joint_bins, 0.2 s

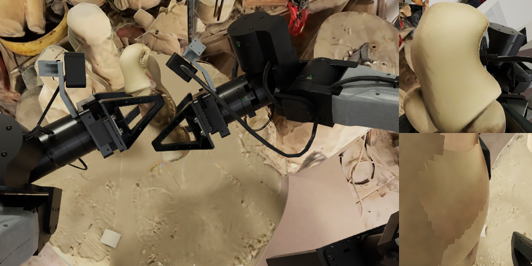R joints 35 98 65 -5 -54 25, 271 52 185, -10 93 -36, 57 -25 -79, 92. L joints -17 91 33 68 58 -59, 308 69 229, 26 -96 9, -62 -9 78, 63. Camera 86 119 615, 36 -25 -90, -29 -95 14

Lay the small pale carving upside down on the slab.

128 129 128 127 127 128 239 128 128 128 128 129 128 60
